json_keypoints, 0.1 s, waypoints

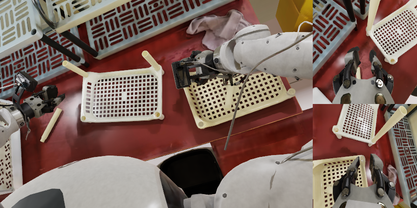R 366 -164 115, 27 75 -60, 95 -11 29, 29. L 453 282 102, 47 -59 -66, -76 -65 4, 28. Camera 72 -231 862, 28 22 -93, -25 -92 -29
{"right": {"points": [333.3, -254.3, 186.5, 342.7, -161.2, 107.6, 388.9, -166.6, 121.7]}, "left": {"points": [397.2, 352.2, 181.2, 435.1, 266.3, 102.7, 471.5, 297.6, 100.7]}}

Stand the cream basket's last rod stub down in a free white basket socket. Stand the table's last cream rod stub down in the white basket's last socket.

{"right": {"points": [331.4, -268.0, 204.5, 330.4, -194.9, 106.3, 376.0, -188.3, 123.0]}, "left": {"points": [396.7, 367.1, 188.5, 422.0, 295.0, 92.8, 458.9, 327.6, 90.6]}}
